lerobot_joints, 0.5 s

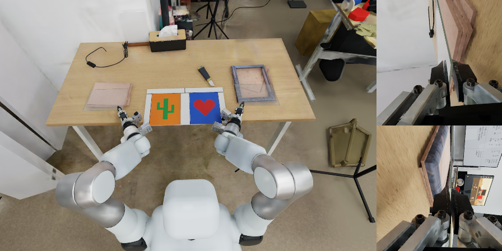R joints -73 -82 44 125 114 -31 46, 569 -296 45, 87 -46 -16, 14 -8 99, 4. L joints 73 77 -36 -124 -108 31 -43, 577 347 43, 87 47 -16, -14 -9 -99, 5. Camera -101 4 886, 55 -1 -84, -4 -100 -2
{"right_j1.pos": -72.7, "right_j2.pos": -82.0, "right_j3.pos": 43.7, "right_j4.pos": 124.9, "right_j5.pos": 113.9, "right_j6.pos": -31.1, "right_j7.pos": 45.9, "right_grip.pos": 4, "left_j1.pos": 73.0, "left_j2.pos": 77.1, "left_j3.pos": -36.3, "left_j4.pos": -123.8, "left_j5.pos": -107.6, "left_j6.pos": 30.7, "left_j7.pos": -43.4, "left_grip.pos": 5}

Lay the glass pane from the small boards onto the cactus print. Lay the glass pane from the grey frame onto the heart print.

{"right_j1.pos": -67.2, "right_j2.pos": -72.2, "right_j3.pos": 34.9, "right_j4.pos": 137.0, "right_j5.pos": 88.5, "right_j6.pos": -20.1, "right_j7.pos": 53.2, "right_grip.pos": 0, "left_j1.pos": 66.7, "left_j2.pos": 71.2, "left_j3.pos": -26.4, "left_j4.pos": -134.7, "left_j5.pos": -84.7, "left_j6.pos": 17.9, "left_j7.pos": -50.7, "left_grip.pos": 0}
